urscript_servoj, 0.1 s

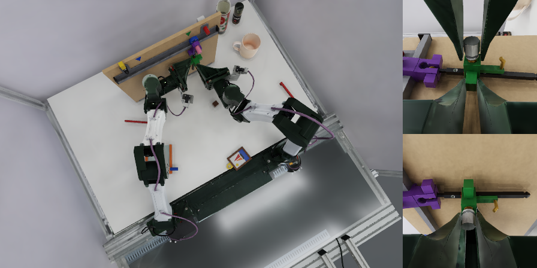R joints 26 109 47 62 27 93, 482 -125 176, 100 -3 0, 0 5 -100, 19. L joints -25 142 105 38 65 89, 520 -92 178, 0 -100 0, 1 0 -100, 14. Camera 166 55 958, 10 -6 -99, -49 -87 1
servoj([0.4533, 1.9071, 0.8117, 1.0751, 0.4743, 1.6314]) # right
rq_move(198) # right
servoj([-0.4448, 2.4823, 1.8343, 0.6644, 1.1321, 1.5590]) # left
rq_move(213) # left

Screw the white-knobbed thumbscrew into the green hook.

servoj([0.4458, 1.9421, 0.7812, 1.1361, 0.4476, 1.9464]) # right
rq_move(255) # right
rq_move(255) # left
